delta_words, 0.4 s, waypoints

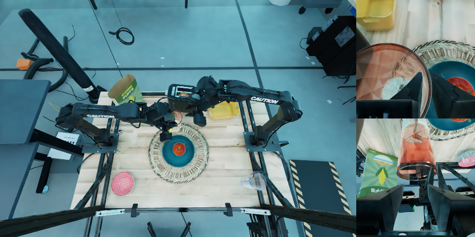R 40 636 334, -70 72 -2, 1 -2 -100, 34. L -19 693 289, 69 72 10, 11 3 -99, 8. Camera 933, -1 91 42, 100 1 0

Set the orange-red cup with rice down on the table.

R left 11 down 3 away 14 tipaway 0 open 1 L right 18 up 6 near 14 cw 4 close 8
